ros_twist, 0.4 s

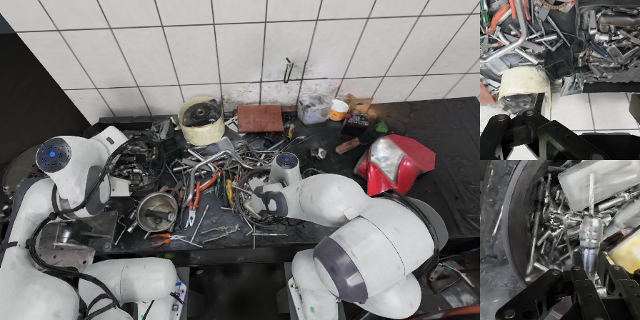R 312 -174 95, 1 0 -100, 92 38 1, 20. L 354 334 406, 49 -1 -87, 4 100 1, 88. Camera -94 -25 1127, 51 -1 -86, -4 -100 -2

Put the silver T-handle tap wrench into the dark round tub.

right_twist: {linear: {x: -0.001, y: 0.000, z: -0.019}, angular: {x: 0.01, y: -0.01, z: 0.00}}
right_gripper: {position: 0.000}
left_twist: {linear: {x: 0.000, y: 0.000, z: 0.000}, angular: {x: 0.00, y: 0.00, z: 0.00}}
left_gripper: {position: 0.088}
